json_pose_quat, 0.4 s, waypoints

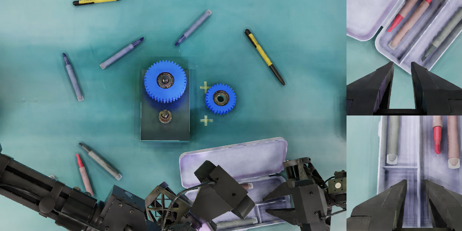R -173 -204 16, -13 67 -73, 98 19 -1, 16. L -189 -49 92, 20 -27 -94, -69 -72 6, 16. Camera -160 5 804, 21 -2 -98, 0 -100 2
{"right": {"position": [-0.173, -0.204, 0.016], "rotation": [0.283, -0.595, -0.716, -0.231], "gripper": 0.016}, "left": {"position": [-0.189, -0.049, 0.092], "rotation": [0.088, 0.917, -0.362, 0.144], "gripper": 0.016}}

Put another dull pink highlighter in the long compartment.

{"right": {"position": [-0.171, -0.205, 0.013], "rotation": [0.278, -0.600, -0.715, -0.229]}, "left": {"position": [-0.162, 0.036, 0.083], "rotation": [0.036, 0.979, -0.148, 0.136]}}
